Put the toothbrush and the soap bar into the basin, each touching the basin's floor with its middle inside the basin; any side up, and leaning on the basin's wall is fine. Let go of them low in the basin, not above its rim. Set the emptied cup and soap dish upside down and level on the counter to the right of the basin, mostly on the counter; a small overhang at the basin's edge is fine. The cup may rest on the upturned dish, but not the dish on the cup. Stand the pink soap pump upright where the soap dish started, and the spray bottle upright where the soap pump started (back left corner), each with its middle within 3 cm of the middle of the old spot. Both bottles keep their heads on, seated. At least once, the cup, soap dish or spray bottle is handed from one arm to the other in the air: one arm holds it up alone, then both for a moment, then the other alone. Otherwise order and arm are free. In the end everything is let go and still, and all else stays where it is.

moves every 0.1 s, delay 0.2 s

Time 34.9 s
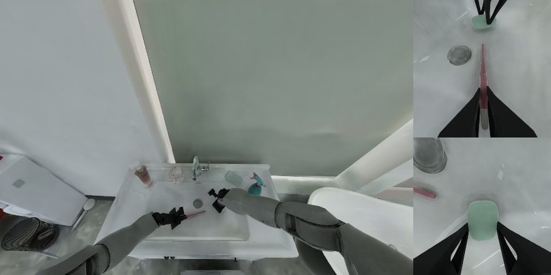C545 R525754335494599508571499570052e591633273 L470755318573565523532499405011e406636241 E500544

L501498502
hold
hold
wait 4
R500499500500500500521 L500499500500500500522
R500499499500500500521 L500499500500500500522
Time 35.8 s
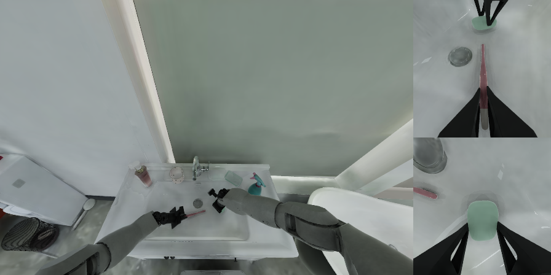C545 R525754335494599508571499570052e591633273 L471754319573564523531499405011e406636241 E500544

R500499500500500500515 L500499500500500500518
hold
hold
hold
hold
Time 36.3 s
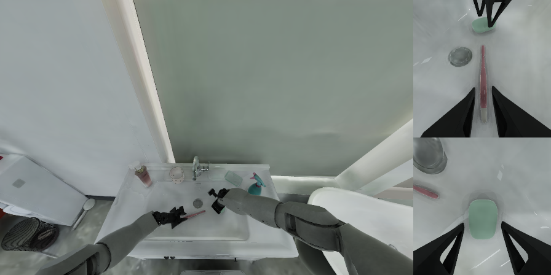C545 R525754335493599508571499570071e592633273 L471754319573564523531499405031e405635241 E500544

R500493500 L500492500
R500488500 L500486499
R500478500501499501460 L499476499500500500540
R502472501502499501460 L495469500500500501540
R504460503504498500470 L494455501501499501540
R504452504505497500490 L494447501501499500526
R503445503505497501500 L485444499502497498514
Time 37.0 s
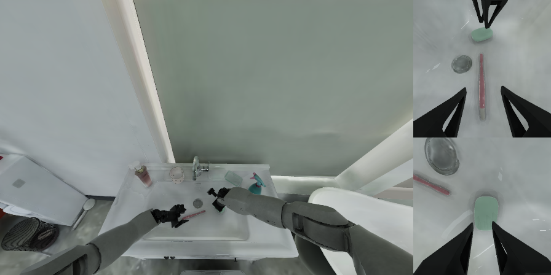C545 R524746333493599509570498572031e598630272 L472744319573565522530499404070e398630239 E500544

R505443504505497501500 L476447497502495498500
R510443506505496501500e537470510 L460457492503491497500e464469469
R516445508506496501500e538464513 L450464489504489495500e467469464
R521452514506497501500 L451477485504489495500
R523460518506498501500 L456488480502491496500
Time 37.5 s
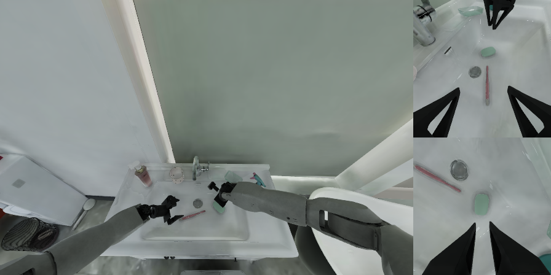C545 R526721333491598516565494576026e614622273 L463717321574558533538503408089e381616231 E500544

R524469514505498500500 L462489487502491496500
R516480506e517477506 L478490494502494497500
R517483506502499500500e517476507 L477489494503495497500
R520478514504498501500 L471485496504492496500
R525472521505498501500 L466484494504491495500
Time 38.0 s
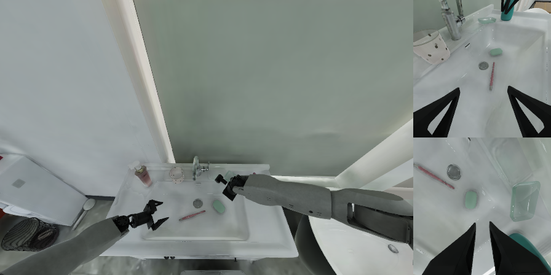C545 R536706337490597522562488578026e627610275 L445711316573551546551504414089e371606221 E500544

R523481516504500500500 L472492492501494498500
R517487514503499500500 L473492492502494498500
R514490513502498500500 L470488494503492496500
R516488516503498501500 L465486494504491495500
R512487517504499501500 L472491493502494498500
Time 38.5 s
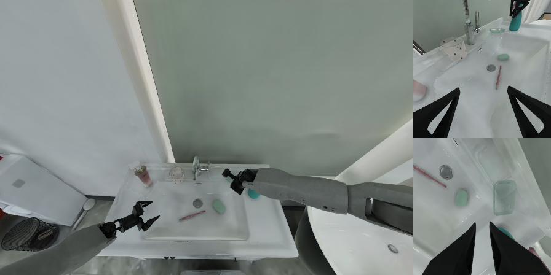C545 R545698344488596527559485579026e634602276 L432704315570541558562506422089e367599216 E500544

R510493517 L473491496502494498500
R504500517502499500500 L469487499503492496500e496490489
R500502519e494504503 L463485499504490495500e496490487
R499500514e495505500 L471494493502493497500
R499505512502500501500 L473499495501494498500
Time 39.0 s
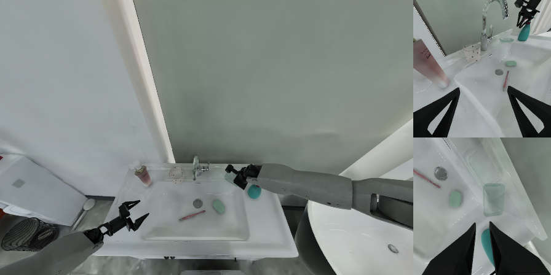C545 R549695351487594531557482580026e636598277 L418696316565531570572506431089e364594213 E500544

R500515508 L472494507503492496500
R500519509500499500500 L468489514504490494500
R499511506 L479493510503493497500
R498510504e494510497 L483496514503494497500e506511495
R498515502e493514495 L482497522503493496500e510520495
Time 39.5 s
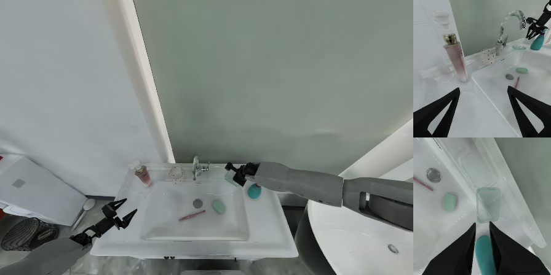C545 R550700358486594532557481580026e632601278 L403692318556523580581504442089e364593210 E500544

R499524498 L479501525503490494500
R500519495 L488506511500494496500
R498512497 L493502518501495497500
R498508501 L493499526502495497500
R499506501 L490496530503494497500e515525503
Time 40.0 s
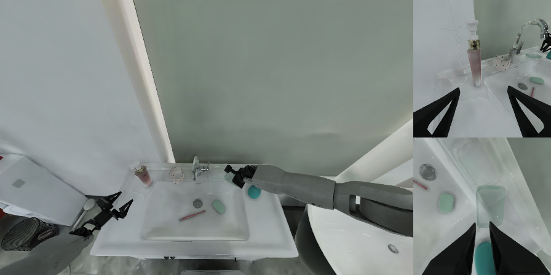C545 R550708358486594532557481580026e629606277 L395691328548515586587501451089e367601210 E500544

R499504500e498507495 L499498525502497498500e515523501
R499502499e499507494 L505505515
R500502497 L509511507498500499500
R500503496 L506504510
L503499512
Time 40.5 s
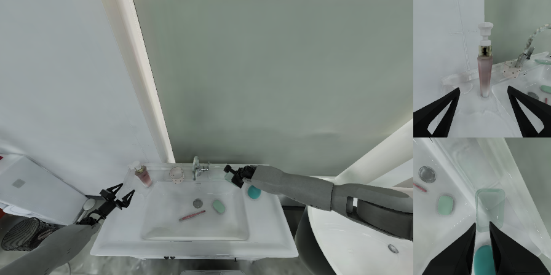C545 R549708360485593534556480580026e628608277 L393689340544511589590501456089e372609212 E500544

L500497509e507508499
L501499506e507509497
L501502504
L506509500
L506505504
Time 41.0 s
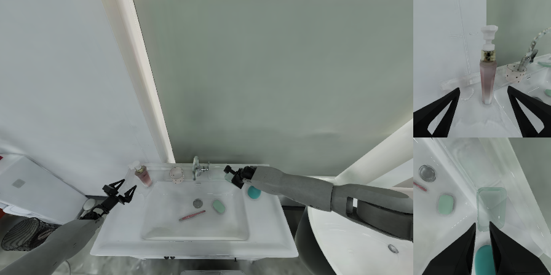C545 R549709359485593533556481580026e628608276 L394688345543509590590501457089e376613213 E500544

L503501505
L500498504
L499499501e503503497
Le503502497
hold
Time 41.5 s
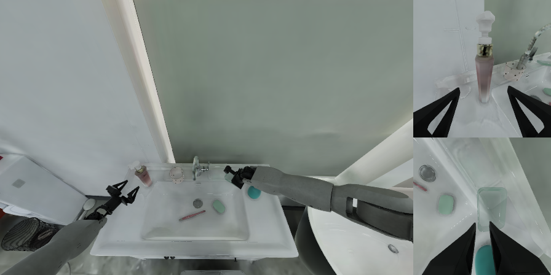C545 R549709359485593533556481580026e628608276 L396691346544510589590500456089e377615214 E500544

L502504497
hold
L498497502
L499498501
hold
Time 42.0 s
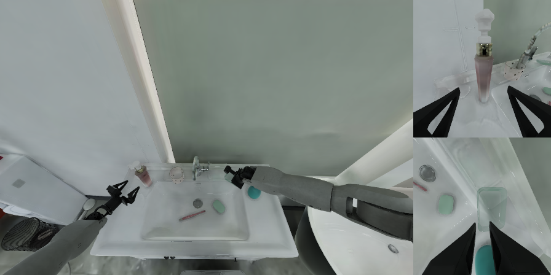C545 R549709359485593533556481580026e628608276 L397692345544511589590500456089e378616213 E500544

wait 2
R500505500 L503500504
R500511500501499500500 L506500509500499500500
R500516498 L511501517
R499519496 L515500523
R499516498 L514499524
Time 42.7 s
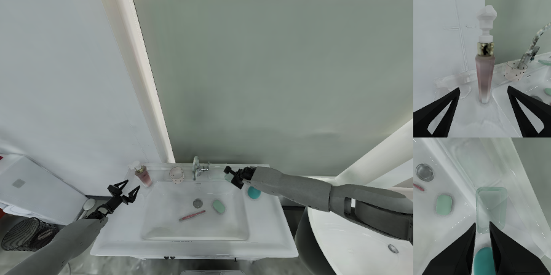C545 R549711359486593534556480580026e627609276 L397692347543511590590499457089e378617214 E500544

R499512499 L511499521
R499506500e496508495 L506499513e510509506
R500505500e497507495 L504499511e509508504
R500507498 L505500509
R500506498 L506503508
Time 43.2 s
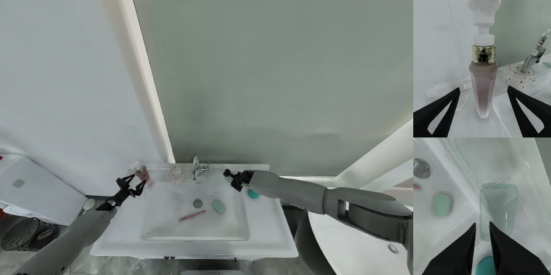C545 R549718359485593534555480581026e624613276 L402692357542510590590500457089e384623220 E500544

R499504499 L506501508
L503498507
L502498506
L502499506
L504499507
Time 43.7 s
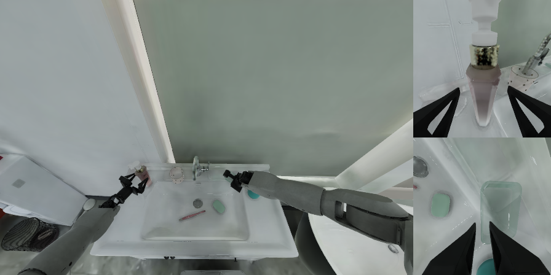C545 R549720359486593533556480581026e623614275 L404693360542511590591499458089e387625222 E500544

L504499507
R501499500500499500475 L503499504500500500460
R501499500500499500474 L501499501500500500460
R501498501500500500489e500502497 L501499500500500500460
R500498501e499503497 L500499500500500500466
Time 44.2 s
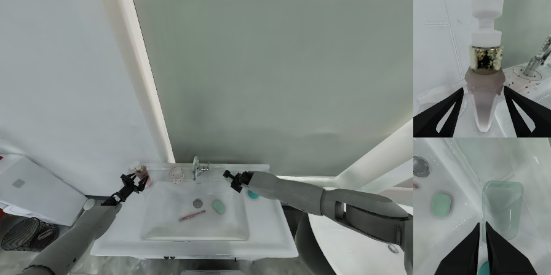C545 R549721358485593533555480581011e623614275 L405693362542511590591499458075e388626224 E500544

L500499500500500500478
R501501498 L500499500500500500479
L500499500500500500479
R500498501
R500498501
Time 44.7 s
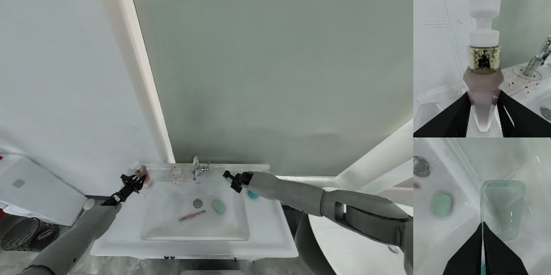C545 R548721358485593533555480581002e623615274 L405693362542511590591499458042e388626224 E500544

hold
hold
hold
hold
hold
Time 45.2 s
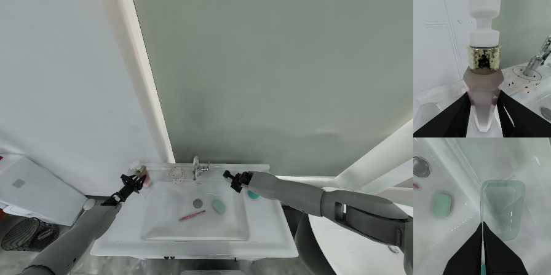C545 R548721358485593533555480581002e623615274 L405693362542511590591499458042e388626223 E500544

hold
R499494500 L500493500
R498489499 L500488500
R496481500 L502481499
R492474501 L502474499
R493465504 L509476495
R496459505 L515478494503499500490
R500468505 L515486493
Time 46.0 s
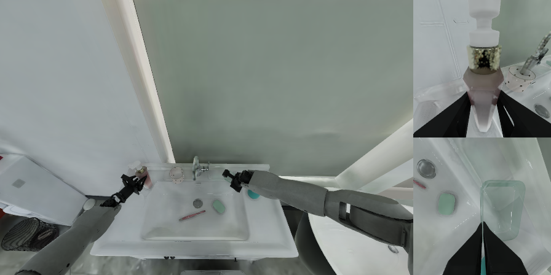C545 R547716356485594532555481581002e625614274 L407692360543514589590498457042e385624221 E500544

R501469504 L521492488
R499465502 L525492485
R499460502501499500499e513476507 L530490483503500499490
R500471505e510478509 L520490490e501501489
R504470509505497500499 L520491489
